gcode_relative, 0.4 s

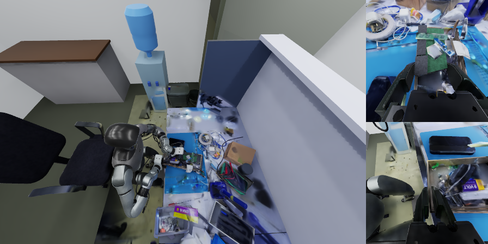R 149 6 23, 17 74 -65, 98 -22 0, 7. L 326 16 54, 78 -16 -61, -19 -98 2, 61. Camera 312 -196 892, 1 53 -85, 100 -1 0

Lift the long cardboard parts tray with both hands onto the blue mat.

T1 G91 G1 X0.8 Y0.9 Z-0.9 A0.0 B0.0 C0.0 S0.0
T2 G91 G1 X-0.1 Y1.5 Z-2.3 A-0.3 B-0.1 C-0.3 S20.3
